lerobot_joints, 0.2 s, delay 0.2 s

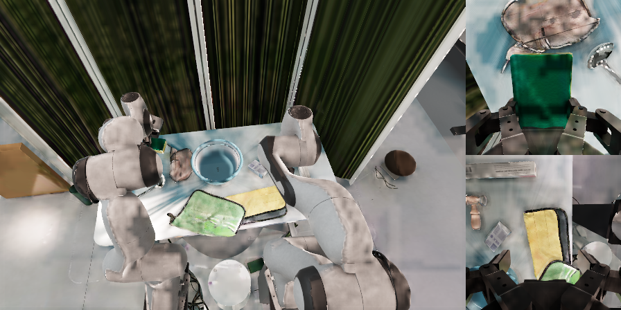R joints 0 -39 1 -152 0 112 44, 335 -240 318, -1 -1 -100, -100 -4 1, 85. L joints 1 17 8 -118 -4 136 70, 587 342 161, 2 -1 -100, -97 23 -2, 53. Camera -186 -17 1254, 53 -2 -85, -5 -100 0
{"right_j1.pos": 0.4, "right_j2.pos": -39.4, "right_j3.pos": 1.1, "right_j4.pos": -152.4, "right_j5.pos": 0.2, "right_j6.pos": 112.5, "right_j7.pos": 44.2, "right_grip.pos": 100, "left_j1.pos": 1.0, "left_j2.pos": 17.4, "left_j3.pos": 8.0, "left_j4.pos": -117.6, "left_j5.pos": -4.2, "left_j6.pos": 135.8, "left_j7.pos": 70.0, "left_grip.pos": 62}

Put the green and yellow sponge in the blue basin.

{"right_j1.pos": 0.4, "right_j2.pos": -39.4, "right_j3.pos": 1.1, "right_j4.pos": -152.4, "right_j5.pos": 0.2, "right_j6.pos": 112.5, "right_j7.pos": 44.2, "right_grip.pos": 100, "left_j1.pos": -2.8, "left_j2.pos": 14.2, "left_j3.pos": 5.7, "left_j4.pos": -122.8, "left_j5.pos": -3.7, "left_j6.pos": 139.5, "left_j7.pos": 65.2, "left_grip.pos": 15}
